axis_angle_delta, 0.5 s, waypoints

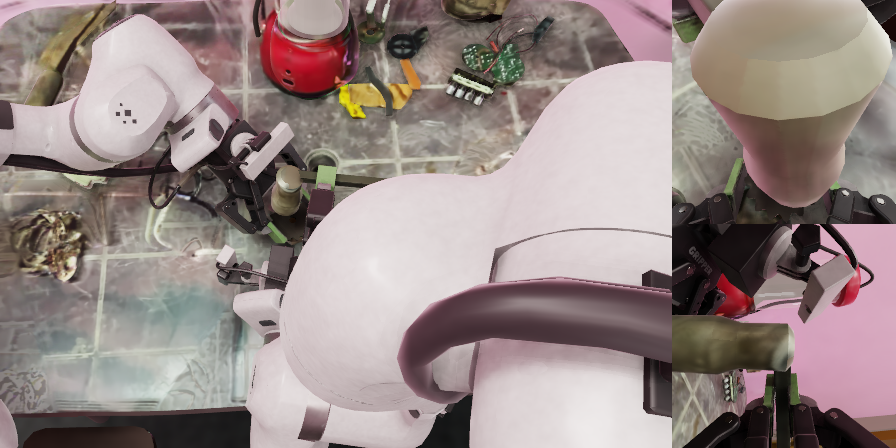R 382 -32 155, 99 -16 5, -5 -1 100, 14. L 388 11 27, -46 -61 -65, -80 60 0, 66. Camera -7 -4 854, 42 -5 -90, -4 -100 4

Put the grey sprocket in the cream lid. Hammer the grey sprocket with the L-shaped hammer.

right position: -0.3 -1.3 1.5; rotation: -0.23 0.96 -0.13 3.0; gripper: 0.0
left position: 0.0 0.1 -0.2; rotation: -0.02 0.91 0.41 0.4; gripper: 2.6
